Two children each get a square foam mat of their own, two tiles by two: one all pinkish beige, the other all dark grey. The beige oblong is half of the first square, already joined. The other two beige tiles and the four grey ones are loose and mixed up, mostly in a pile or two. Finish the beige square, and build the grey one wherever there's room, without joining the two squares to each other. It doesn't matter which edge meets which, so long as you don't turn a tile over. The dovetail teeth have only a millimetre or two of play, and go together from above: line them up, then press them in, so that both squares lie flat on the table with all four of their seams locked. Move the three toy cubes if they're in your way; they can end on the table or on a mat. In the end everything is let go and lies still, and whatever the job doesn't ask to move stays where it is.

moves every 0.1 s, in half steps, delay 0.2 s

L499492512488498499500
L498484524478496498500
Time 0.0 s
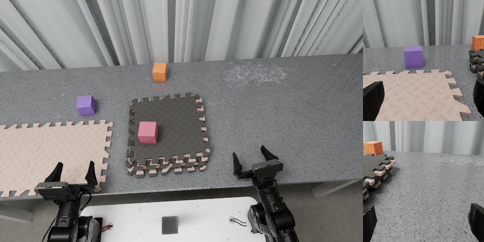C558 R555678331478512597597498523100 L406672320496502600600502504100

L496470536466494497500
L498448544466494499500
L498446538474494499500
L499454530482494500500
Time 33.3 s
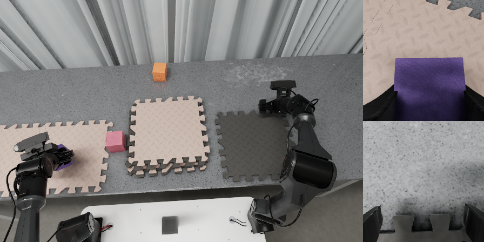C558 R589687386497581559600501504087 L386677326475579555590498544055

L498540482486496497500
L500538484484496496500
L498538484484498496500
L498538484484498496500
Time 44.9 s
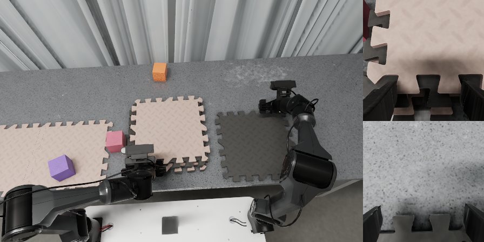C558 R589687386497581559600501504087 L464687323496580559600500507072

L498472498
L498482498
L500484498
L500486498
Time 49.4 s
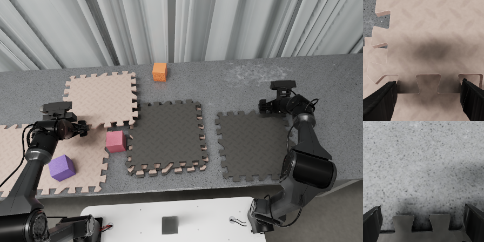C558 R589687386497581559600501504087 L395675354488584553599505515072

L450494559521502494490
L446494557521502494490
L444496555522502496490
L444496555522500496490
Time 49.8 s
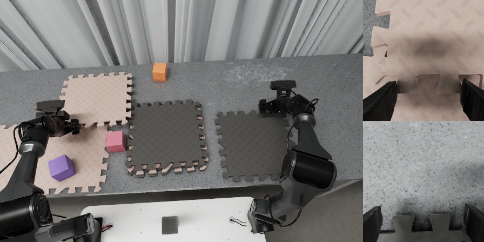C558 R589687386497581559600501504087 L386679358491584553599503511072

L442496553522500498490
L440496552522498498490
L457488546522496498490
L459486544522494498490
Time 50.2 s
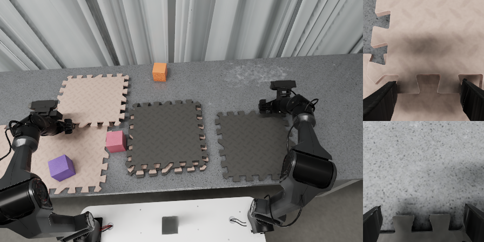C558 R589687386497581559600501504087 L378683361495585553600502506072

L462484542522492498490
L460484542522492498490
L468480537522490498490
L472478535522490498490
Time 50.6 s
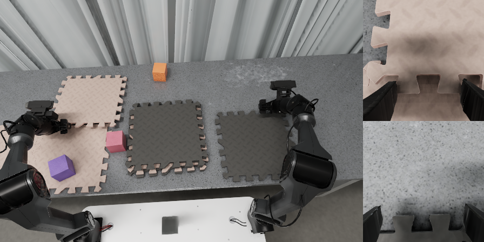C558 R589687386497581559600501504087 L372687364497584553600502502072

L474478536520490498490
L474478536520490498490
L474478536520488498490
L475478532520488498490
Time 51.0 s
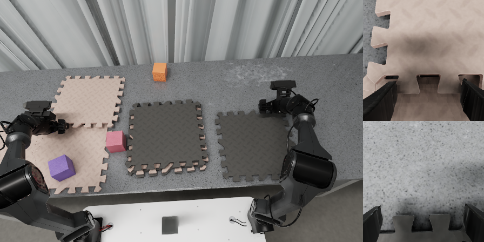C558 R589687386497581559600501504087 L369688365498584554600502501072

L475480532520488498490
L477478530520488498490
L481476528520488498490
L483474526520488498490
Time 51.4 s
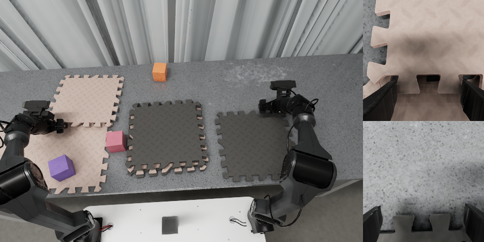C558 R589687386497581559600501504087 L367689366499584554600501500072

L485472525520488498490
L485472525520488498490
L487470525518486498490
L489470525518486498490
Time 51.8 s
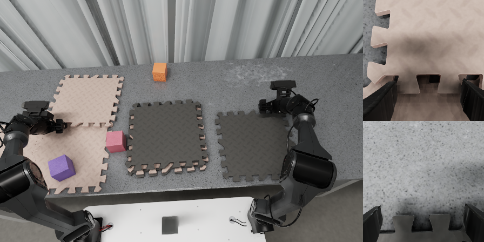C558 R589687386497581559600501504087 L366690367500584555600501499072

L492474523516488498490
L494478518514490497490
L499484510508494499490
L499490506
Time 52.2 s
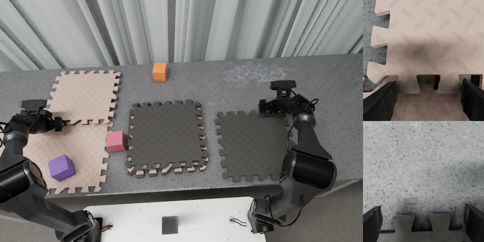C558 R589687386497581559600501504087 L365688369497580560600500504072

L500494502
L500494500
L500496498
hold
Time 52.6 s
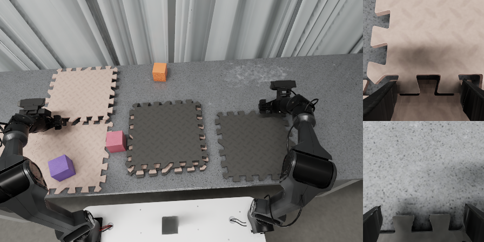C558 R589687386497581559600501504087 L365687370497579561600499506072

hold
hold
hold
hold
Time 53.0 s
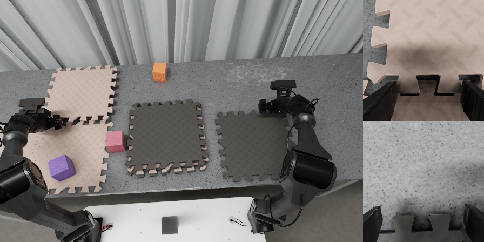C558 R589687386497581559600501504087 L365687370496579561600500506072

L498508498
L496516498
L492528497498502504490
L490542497496502504490
L494540497
L498532498
L500524496
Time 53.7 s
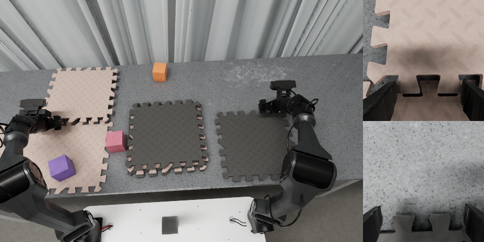C558 R589687386497581559600501504087 L363689370495579561600503505072

L502520496
L508520497496502498490
L514522497
L516520498
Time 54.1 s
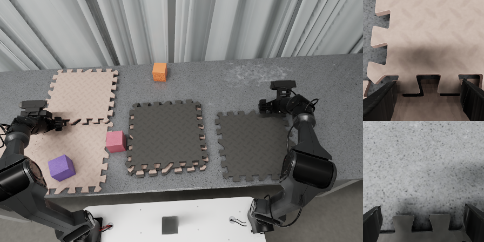C558 R589687386497581559600501504087 L363690370495579561600503505072

L516520498
L512516499
L504514498498498498490
L496514498
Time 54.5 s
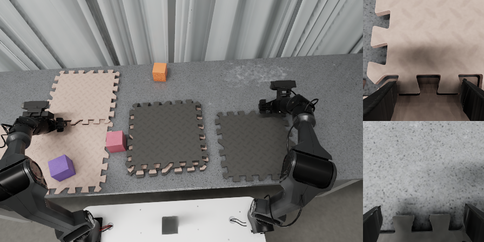C558 R589687386497581559600501504087 L365691370495580560600503504072

L492514497
L492514499
L492514501
L498514502496502498490
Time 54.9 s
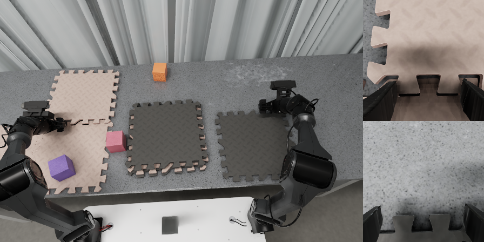C558 R589687386497581559600501504087 L364691370494579561600503505072

L504512504
L510512503
L514512499
L512514497
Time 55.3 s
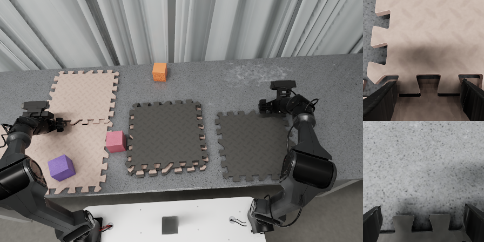C558 R589687386497581559600501504087 L364692370494580560600503505072

L511514495498500498490
L505514494
L499512494498498498490
L494510495
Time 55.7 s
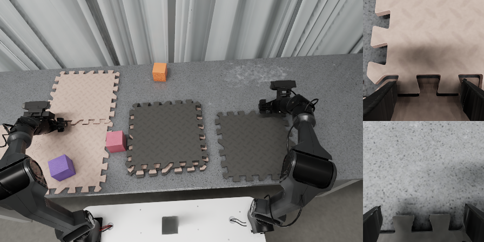C558 R589687386497581559600501504087 L365692370495580560600503505072

L490510495
L494510497498502496490
L498510500
L506512501
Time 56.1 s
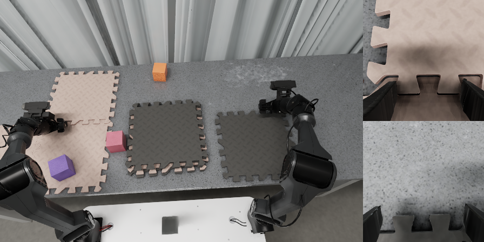C558 R589687386497581559600501504087 L364692370495580560600503505071

L508512501
L508512501
L506512499
L506512499
L506512499
L506512499
L506510499
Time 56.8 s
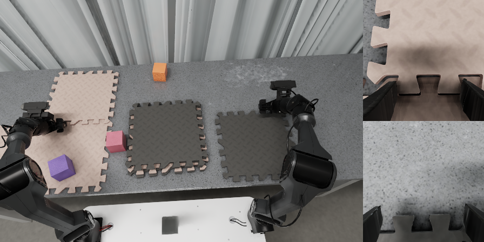C558 R589687386497581559600501504087 L364692370495579560600502505071

L504506498
L502504498
hold
hold
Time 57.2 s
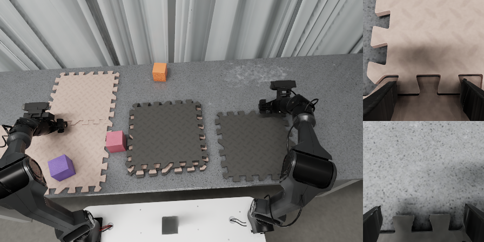C558 R589687386497581559600501504087 L364693370496580560600501505071

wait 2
L500502500500500500517
L500502500500500500517
L500502500500500500512
L500502498
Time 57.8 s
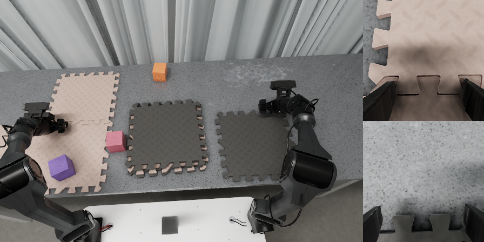C558 R589687386497581559600501504087 L364693370496580560600501505080

hold
hold
hold
hold
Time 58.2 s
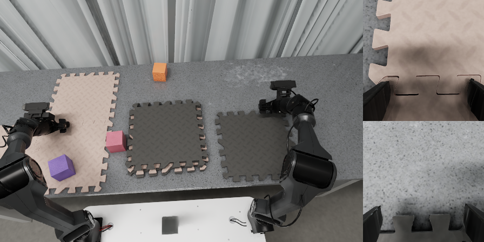C558 R589687386497581559600501504087 L364694370496580560600501505087

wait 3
R487496507
R475490514
R453482523500498500500
R437478528
R429480529 L500484502
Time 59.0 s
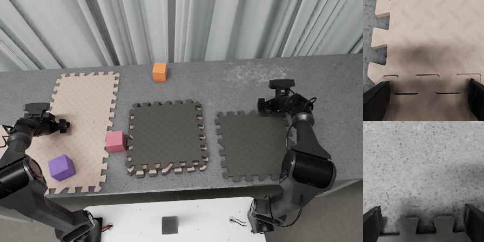C558 R587686387497580559600501503087 L364694370496580560600501504087

R425486529498500502500 L500470500
R425490527 L505452490502496498500
R425492525 L510434479504494500500
R425492523500500498500 L515432469506492501500
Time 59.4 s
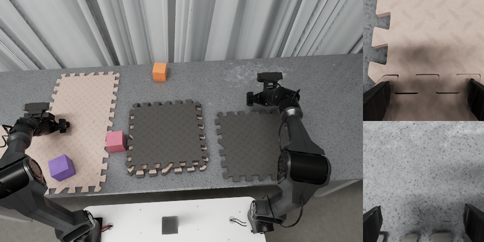C558 R574682392496580559600502505087 L365693369497580559600500505087

R427492523 L518438462508490501500
R426492521 L521452456506490501500
R426492519500500498500 L523460452506488501500
R424492515 L523464452504488500500
